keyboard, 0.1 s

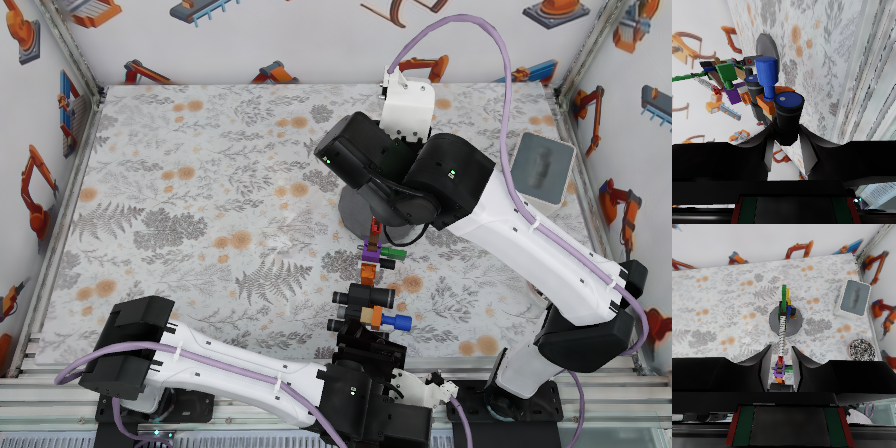R 81 596 435, 8 53 84, 99 1 -11, 31. L 36 781 247, 26 59 76, -7 80 -59, 37. Camera 948, 1 87 50, 100 -1 0

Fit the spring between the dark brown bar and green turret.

L> x37
